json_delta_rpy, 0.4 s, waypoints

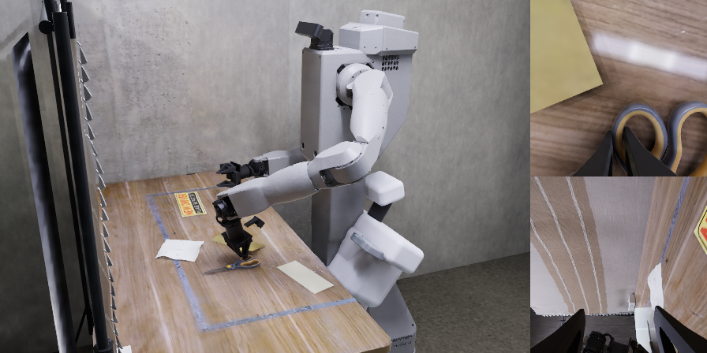R 458 -183 133, 93 37 0, 0 0 -100, 54. L 498 275 17, -30 -7 -95, -24 97 0, 9. Camera 957 1766 874, -32 -88 -34, -94 34 0

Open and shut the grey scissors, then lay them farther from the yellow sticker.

{"right": {"position": {"x": -0.1, "y": 0.0, "z": -0.1}, "grip": 0.61}, "left": {"position": {"x": -1.0, "y": -0.8, "z": -1.5}, "rotation": {"roll": 0.1, "pitch": -0.1, "yaw": -0.1}, "grip": 0.30}}
